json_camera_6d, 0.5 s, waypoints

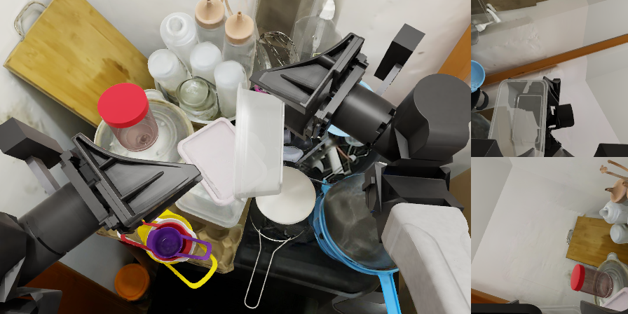R 34 -80 450, -79 -56 24, 14 21 97, 74. L -48 23 375, 78 -60 15, 4 -20 -98, 34. Camera 729, -1 -51 -86
{"right": {"position": [0.034, -0.080, 0.450], "rotation": [0.595, -0.799, 0.084, 0.143, 0.208, 0.968], "gripper": 0.074}, "left": {"position": [-0.048, 0.023, 0.375], "rotation": [-0.621, -0.772, 0.131, 0.038, -0.197, -0.980], "gripper": 0.034}}

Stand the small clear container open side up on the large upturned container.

{"right": {"position": [0.028, -0.072, 0.442], "rotation": [0.575, -0.809, 0.119, 0.106, 0.218, 0.970], "gripper": 0.070}, "left": {"position": [-0.048, 0.023, 0.374], "rotation": [-0.621, -0.773, 0.132, 0.037, -0.197, -0.980], "gripper": 0.034}}
